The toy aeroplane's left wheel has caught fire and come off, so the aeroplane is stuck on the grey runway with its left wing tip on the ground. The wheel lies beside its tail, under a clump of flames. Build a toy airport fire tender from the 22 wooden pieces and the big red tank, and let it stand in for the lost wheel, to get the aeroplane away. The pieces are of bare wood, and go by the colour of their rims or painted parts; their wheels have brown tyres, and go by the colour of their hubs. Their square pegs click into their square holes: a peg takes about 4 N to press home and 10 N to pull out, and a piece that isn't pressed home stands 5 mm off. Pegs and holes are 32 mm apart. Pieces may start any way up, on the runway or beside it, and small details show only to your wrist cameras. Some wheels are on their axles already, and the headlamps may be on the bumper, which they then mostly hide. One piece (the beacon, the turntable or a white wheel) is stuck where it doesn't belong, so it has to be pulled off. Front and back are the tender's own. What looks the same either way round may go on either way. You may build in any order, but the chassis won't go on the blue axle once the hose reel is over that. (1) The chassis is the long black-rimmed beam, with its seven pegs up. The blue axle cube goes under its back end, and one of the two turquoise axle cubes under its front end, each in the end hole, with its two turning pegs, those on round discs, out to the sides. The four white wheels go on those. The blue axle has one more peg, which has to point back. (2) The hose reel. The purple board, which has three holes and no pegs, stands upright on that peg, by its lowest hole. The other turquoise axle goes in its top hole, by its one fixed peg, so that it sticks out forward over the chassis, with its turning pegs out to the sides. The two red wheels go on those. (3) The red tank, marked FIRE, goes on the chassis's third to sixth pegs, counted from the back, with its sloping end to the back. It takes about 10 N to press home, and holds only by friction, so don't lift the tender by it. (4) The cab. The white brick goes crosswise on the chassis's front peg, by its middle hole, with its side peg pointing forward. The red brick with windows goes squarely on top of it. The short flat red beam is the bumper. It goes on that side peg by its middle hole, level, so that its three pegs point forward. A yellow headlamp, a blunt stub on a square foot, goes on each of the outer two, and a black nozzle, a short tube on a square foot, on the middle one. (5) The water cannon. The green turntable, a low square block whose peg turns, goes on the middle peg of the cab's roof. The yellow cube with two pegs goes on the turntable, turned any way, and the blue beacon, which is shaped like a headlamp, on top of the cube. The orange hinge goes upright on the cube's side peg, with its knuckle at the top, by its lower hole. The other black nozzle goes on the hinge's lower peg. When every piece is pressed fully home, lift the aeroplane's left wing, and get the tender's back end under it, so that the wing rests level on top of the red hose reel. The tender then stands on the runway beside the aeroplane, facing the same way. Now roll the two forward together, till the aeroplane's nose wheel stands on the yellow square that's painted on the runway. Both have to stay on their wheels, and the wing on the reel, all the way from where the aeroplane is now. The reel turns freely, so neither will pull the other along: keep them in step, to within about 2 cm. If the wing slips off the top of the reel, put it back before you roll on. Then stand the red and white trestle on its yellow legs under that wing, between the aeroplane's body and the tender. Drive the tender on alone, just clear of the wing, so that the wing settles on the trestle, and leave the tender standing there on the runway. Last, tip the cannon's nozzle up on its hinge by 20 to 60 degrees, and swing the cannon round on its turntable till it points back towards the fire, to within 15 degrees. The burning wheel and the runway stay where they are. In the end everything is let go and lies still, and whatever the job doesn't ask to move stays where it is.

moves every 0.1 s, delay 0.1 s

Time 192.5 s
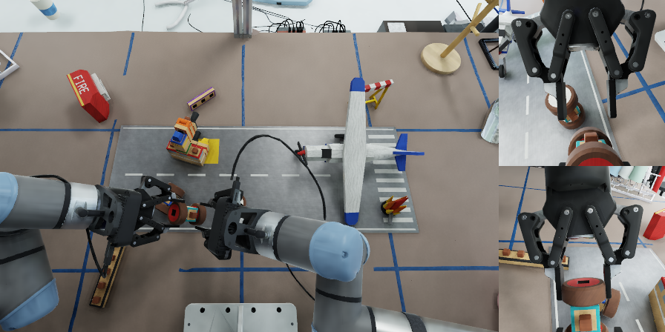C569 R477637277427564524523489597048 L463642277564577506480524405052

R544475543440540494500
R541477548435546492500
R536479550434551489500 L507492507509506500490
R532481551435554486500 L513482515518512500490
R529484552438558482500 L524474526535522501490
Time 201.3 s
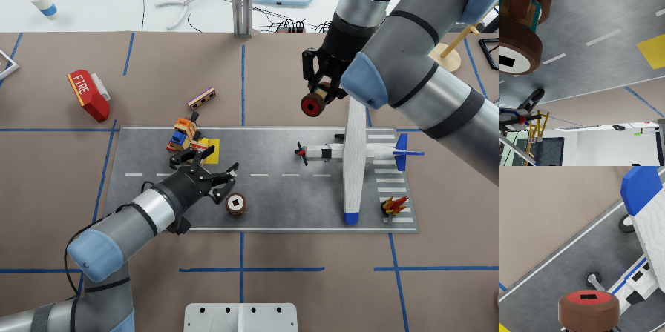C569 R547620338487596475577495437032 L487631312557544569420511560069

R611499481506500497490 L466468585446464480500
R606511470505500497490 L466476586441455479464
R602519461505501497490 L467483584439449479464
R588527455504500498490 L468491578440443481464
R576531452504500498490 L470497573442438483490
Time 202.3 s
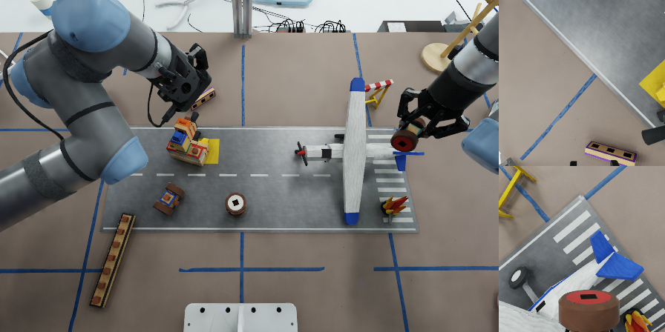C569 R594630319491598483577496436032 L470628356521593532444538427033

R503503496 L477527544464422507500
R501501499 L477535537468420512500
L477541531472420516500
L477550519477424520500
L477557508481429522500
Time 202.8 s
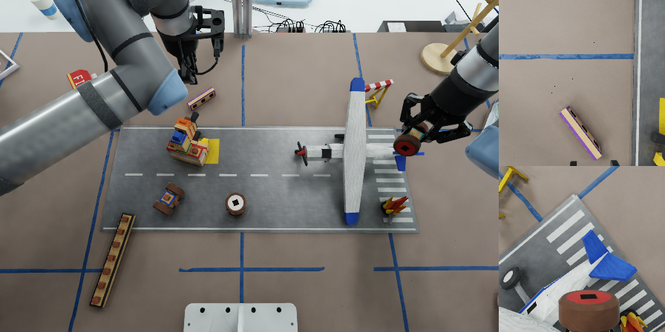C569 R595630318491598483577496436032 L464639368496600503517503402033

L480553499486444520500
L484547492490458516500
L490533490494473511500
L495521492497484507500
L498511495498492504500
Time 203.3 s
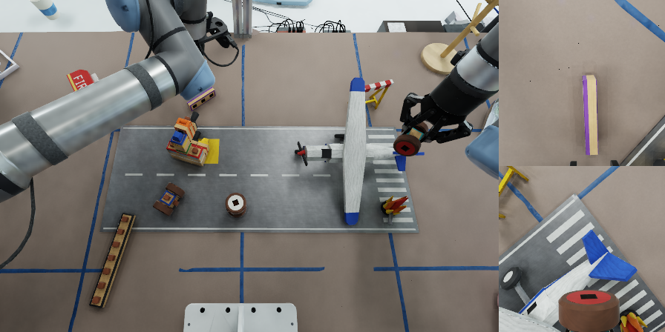C569 R595630318491598483577496436032 L458653367481597485562500421033

L500505497499496502500
L500502499
hold
hold
hold
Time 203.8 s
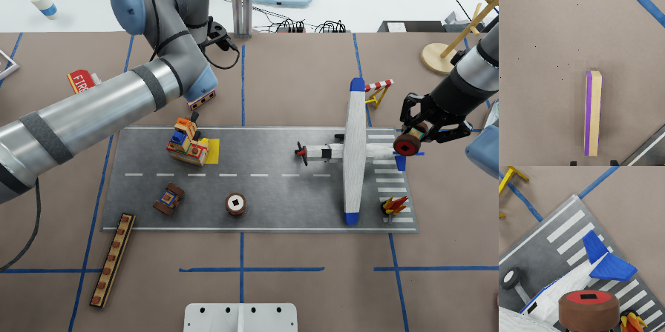C569 R595630318491598483577496436032 L458654367480597484564500423033

hold
L503510501
L504520502
L503530501
L502537500
L499536499
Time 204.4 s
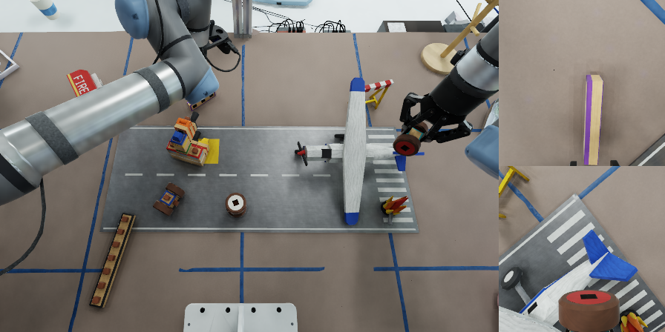C569 R595630318491598483577496436032 L459659367480597483564500424033

L497533498
L497524498
L498515498
L499508499
L500504499
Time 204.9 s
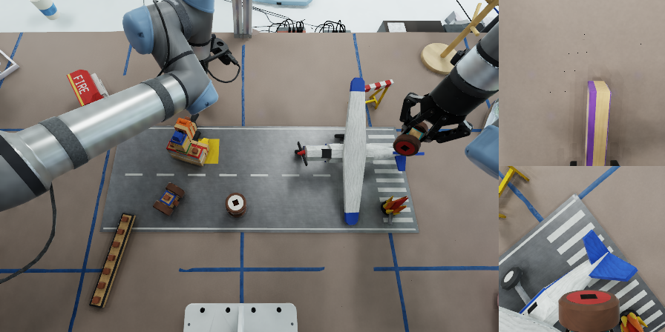C569 R595630318491598483577496436032 L458667366480597483564500424033

L500502500500500500467
L500501500500500500467
L500501500500500500467
hold
L500500500501501500483
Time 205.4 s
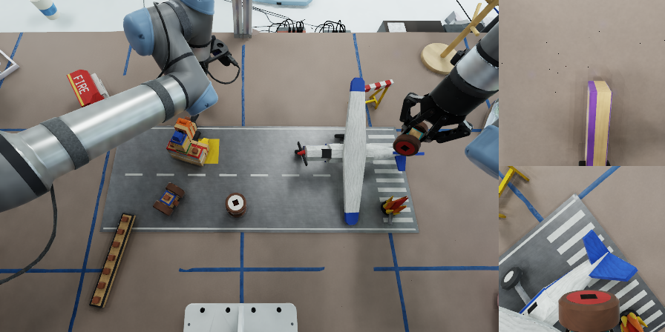C569 R595630318491598483577496436032 L458668366480597483565500424016

L500500500501501500484
L500500500501501500484
L498501500500500500484
L498502500
L498502500
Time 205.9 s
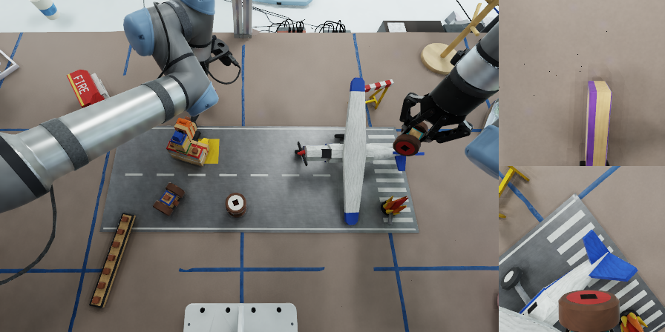C569 R595630318491598483577496436032 L458667366480597484564500423016

L499501500
hold
L500500500
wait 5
R490491499503497502490 L501485499
R481481498506494504490 L501470497
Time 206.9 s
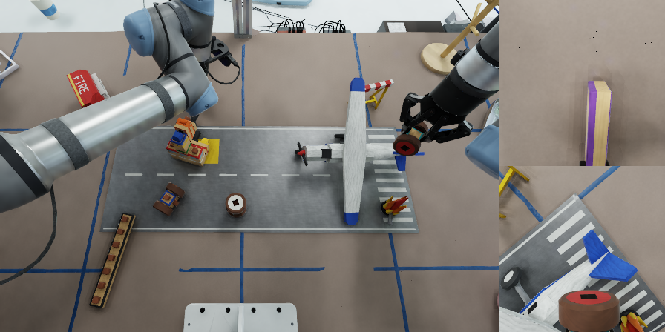C569 R595630318491598483577496437032 L458667366480597484564500423016

R459469497514485509490 L506445489500503498490
R441460496521476513490 L509424481500504496490
R423460496531466515490 L518413467499509492490
R410463495539459517490 L526409454499513489490
R402472495546455515490 L535425438499519484490
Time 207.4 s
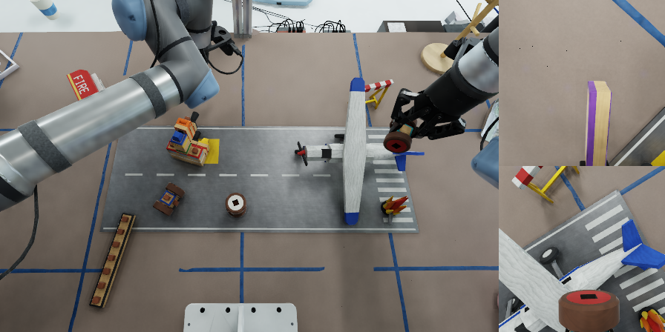C569 R579621317482598500589516457032 L463649360484597484560497420016

R397479495551453513490 L543442426499523481490
R395489494555453509490 L549472416500525479490
R394497494557454506490 L554499408501526479490
R394508494559457501490 L552520413501523482490
R394516494561460498490 L549533420501519485490
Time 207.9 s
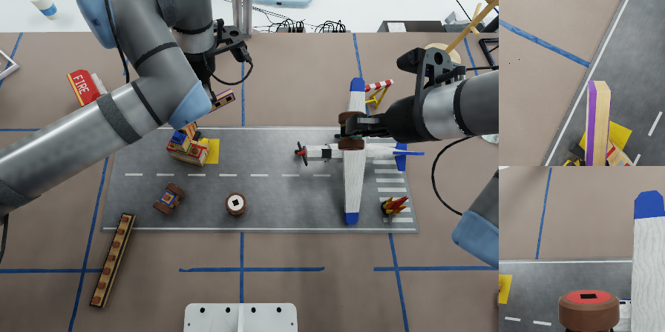C569 R548618316463585538593532519032 L477638337500599486537487408016

R398529494560466494490 L540534436501514489490
R401537493559470491490 L531532451501509493490
R413544493551477491490 L520523468501505496490
R425548492543483491490 L512515481501503498490
R443544493531489493490 L506508490
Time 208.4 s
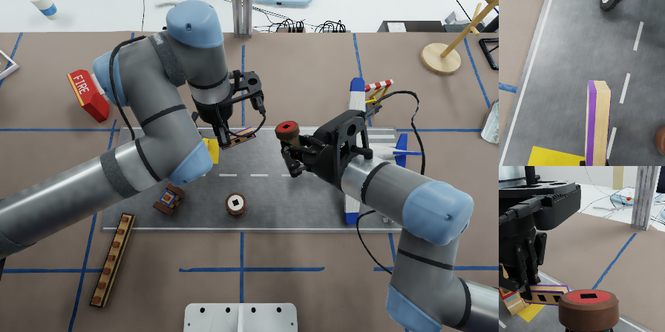C569 R519629315450556566580500560032 L487647321507599487525485404016

R458538495522493495490 L503504495
R473526496514496497490 L501502498
R484516498508498498490
R491508499504499499490
R495504500
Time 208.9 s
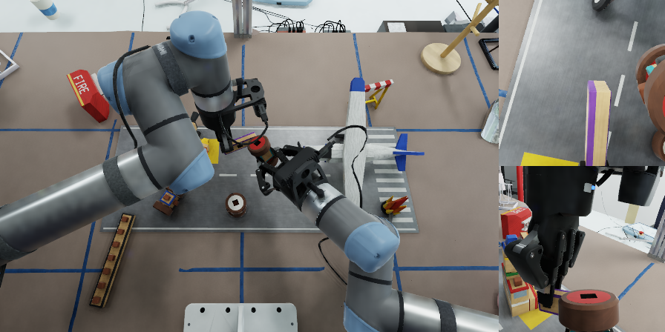C569 R509638314448545573576485563032 L488647320507599487524486404016

R497501500
hold
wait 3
L503498494
L507495488500499499490
L508494486
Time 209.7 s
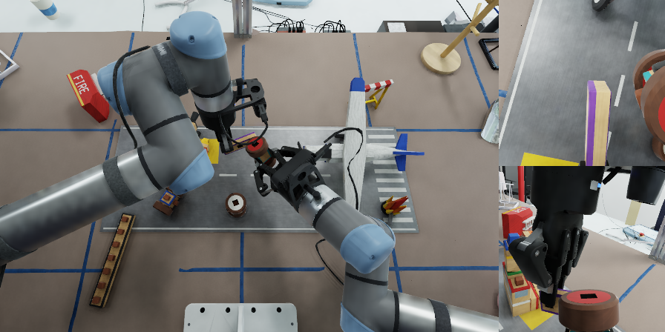C569 R508639314448545573576485563032 L488647319507599487524486404016

L508494487
L507494489
L506495491
L503498492
L501500493
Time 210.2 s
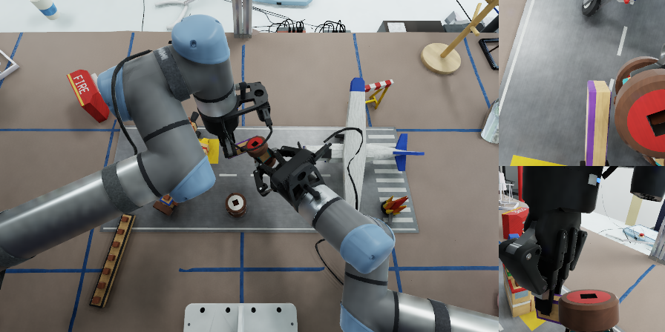C569 R508638314448545573576485563032 L490646316508599487525486404016

L500502494
L499502495
L500502494493498498490
L501502492487496496490
L502502490481495494490
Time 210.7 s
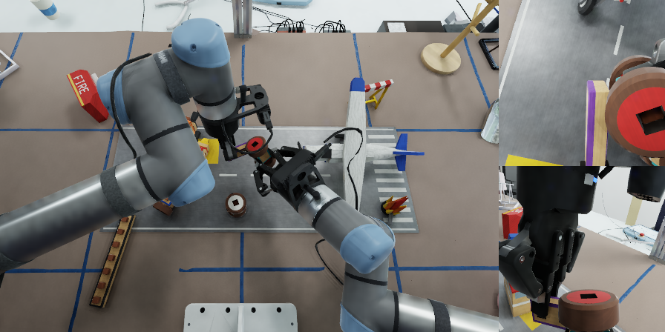C569 R508639314448545573576485563032 L490647314509598485525483405016

L503500491477493492490
L503498490479489495490
L503496489482485498490
L504494488485481501490
L504493488487479504490
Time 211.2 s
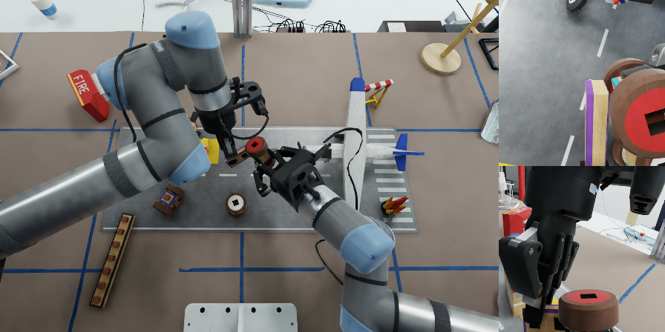C569 R508639314448545573576485563032 L491647310517593466534462414016

L505492488489479505490
L506491489490479505490
L505492492493485504490
L504494494495490502490
L503495497497494501490
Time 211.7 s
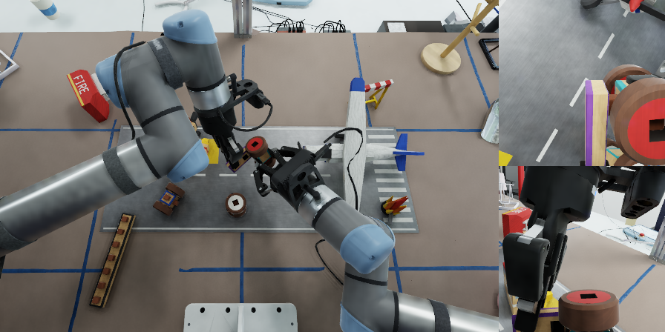C569 R508639314448545573576485563032 L492645307519590461552456426016

L502496498499497500490
L502497499
L501497500
L501498500
L501498500
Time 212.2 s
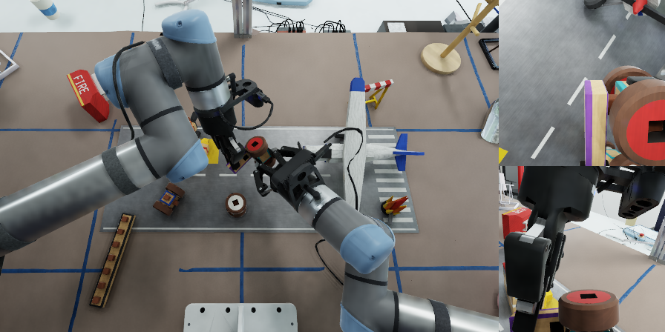C569 R508638314448545573576485563032 L492645307520589460554456428016

L501498500
L501498500
L501498500
L501498500
L501498500
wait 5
L501499499
L502498498
L503498497
L504497495
L504498495
L504498494
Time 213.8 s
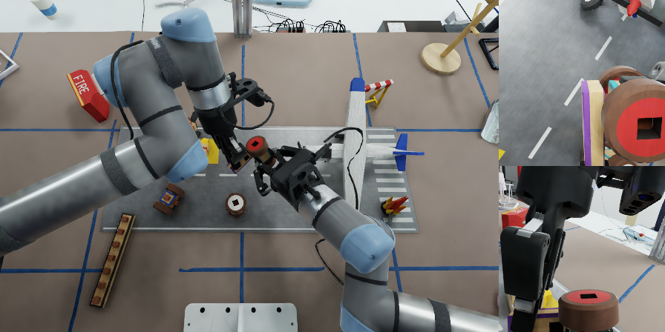C569 R508638314448545573576485563032 L493643306521589460554456428016

L504499495
L503499495
L503500496
L503500496
L503500496
L503500496
L503500496
L503501496
L503501496
L503501497
L503501497
L503500497
L503500497
L503500497
L503501497
L502501497501503499490
L502501498502506499490
L502501498503508498490
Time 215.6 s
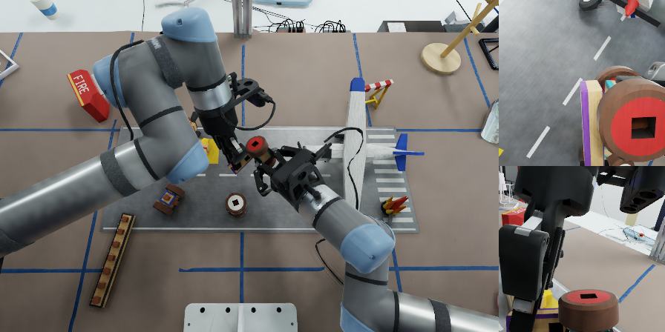C569 R508638314448545573576485563032 L493643306520590461553456428016

L502501498503509498490
L502501497502507498490
L502500497502505499490
L503500496501503499490
L503500496
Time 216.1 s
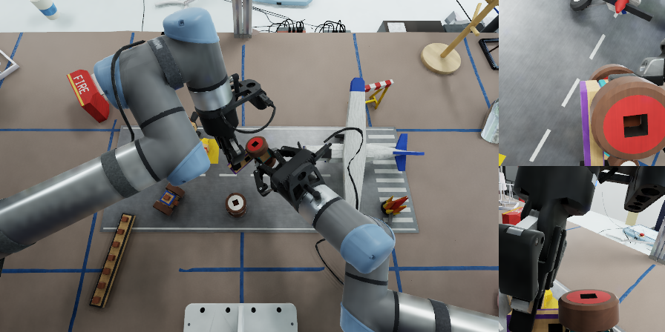C569 R508638314448545573576485563032 L493643306519590462548457423017

L503500496
L503500496
L503500495
L503500495
L503501495
L503501496
L503501496
L503501496
L503501496
L503501496
L503501496
L503501496
L503501496
L503501496
L503501496
L502500498500500500517
L500500500500500500517
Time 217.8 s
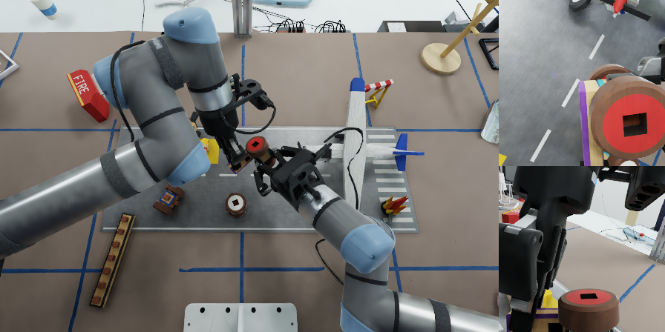C569 R508638314448545573576485563032 L493643306519591462547458423017

L497487505500500500517
L494474511500500500517
L490460518500500500509
L486449523
R498505501491502496490 L472448522
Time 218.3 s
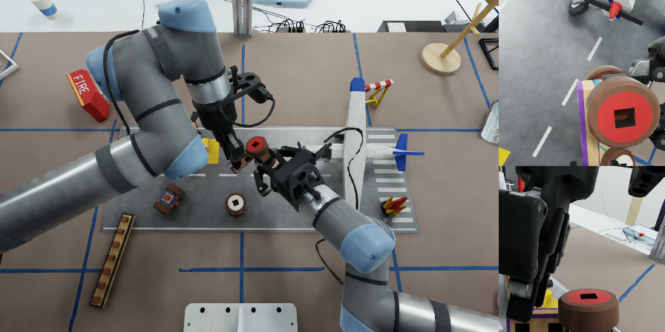C569 R508639314448545573576485563032 L492636308519590462547458423033

R495511502482503493490 L457449520
R493514504469506488490 L434462513
R492516506460509484490 L413474507
R492518505453512480490 L406488501
R493519505449514477490 L405497497
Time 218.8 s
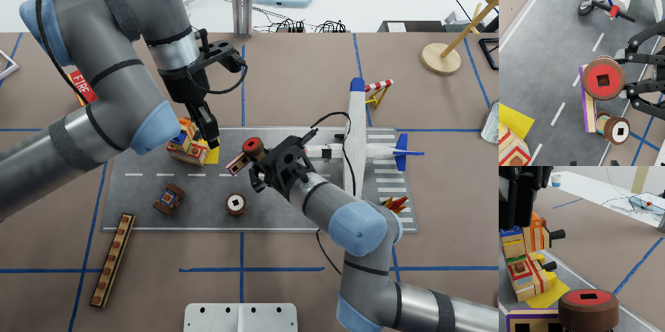C569 R506644315458568560577493563032 L475623313520590462547457422033

R494521504448516475490 L420501495
R494523504448518474490 L435503495
R494530504451518473490 L456502497
R493536504454518473490 L472502498
R493538503465514479490 L484502499
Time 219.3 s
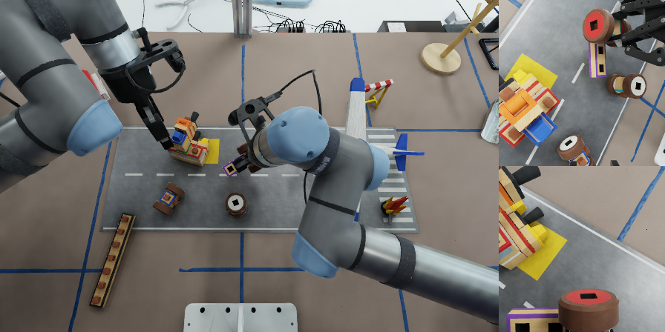C569 R504653316488597519586501551032 L455623312520590462547457422033

R494538503476510485490 L491502500
R496531502486506491490 L495502500
R498525502493503495490 L497502500
R499516502496502498490 L498501500
R499509502 L498501500
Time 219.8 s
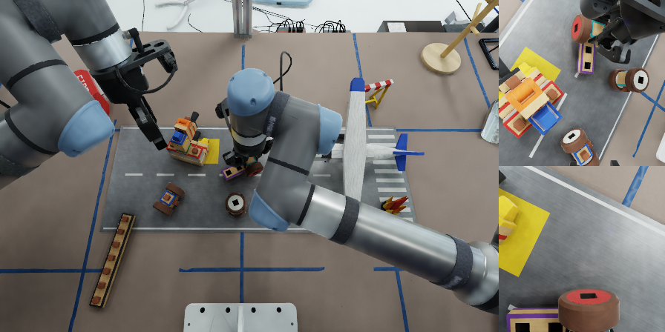C569 R503663316502600499590499543032 L453623312520590462547457422033

R499504501 L498501500
R499501502 L498501500
L498501500
hold
hold
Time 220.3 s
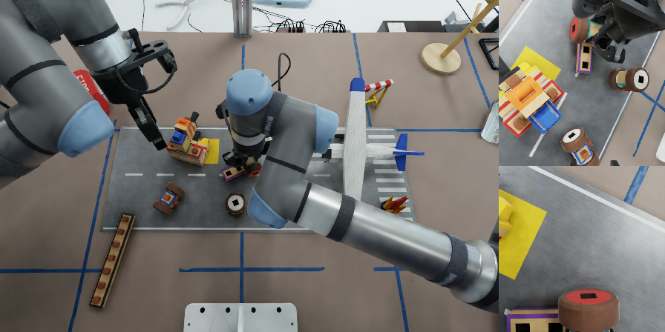C569 R502664317501600498590500543032 L453624312519590462547457423033

hold
hold
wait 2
R500500501501500500516
R500500501501500500516
R500500501501500500516
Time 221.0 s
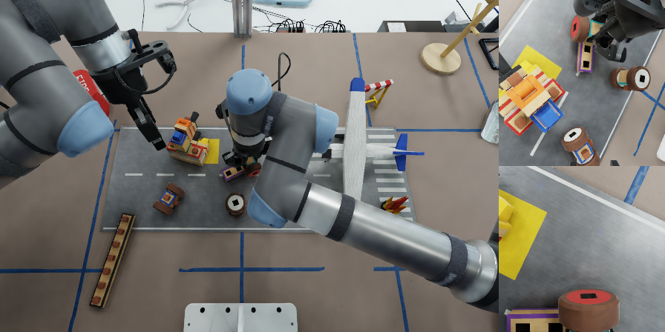C569 R502664317501600498590500543032 L453624312519591462547458423033

R500500500500500500516
R500500499500500500511
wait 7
R500485500
R500470501
R509446501
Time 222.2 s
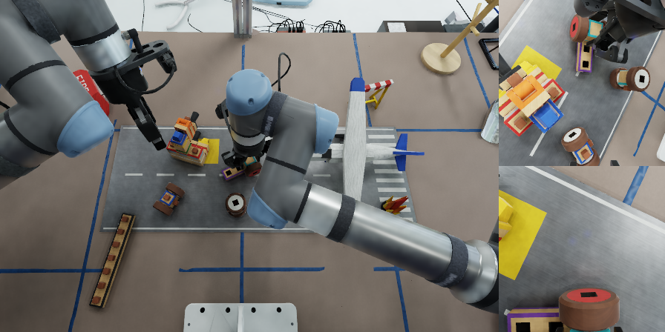C569 R502663316502600498590499543048 L453624312519590462547458423033

R519426503
R534413502 L512506492503498502536
R547406502 L523513483505497504536
R563408501 L543524467511493509536
R575413501 L560533453515490512535
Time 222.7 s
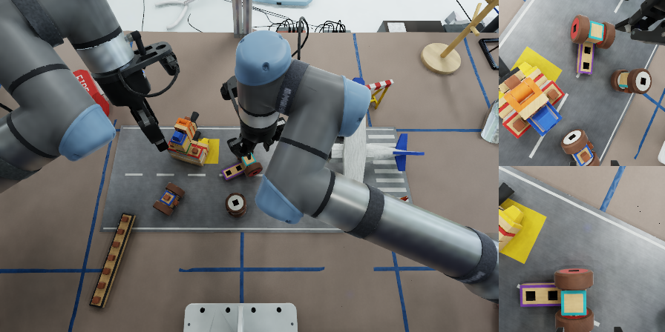C569 R510640317502600498590499543048 L456625310518592465549461422048

R588427500 L573539444520488514521
R598440500 L581542438523486515506
R606463499 L581541438524486514500
R611481499 L578539440523486512500
R603505499 L565531450519489509500
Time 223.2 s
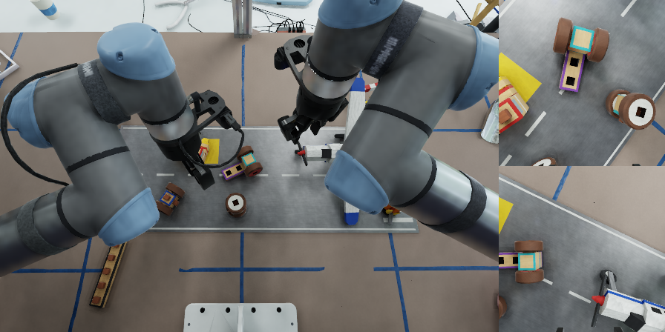C569 R538622316502600498590499543048 L478638293505599487564487424069

R594522500 L553524459514491506500
R572529500 L536516472509494504500
R554531501 L521510482505497502500
R535523501 L511506489503498502500
R521515501 L505503494
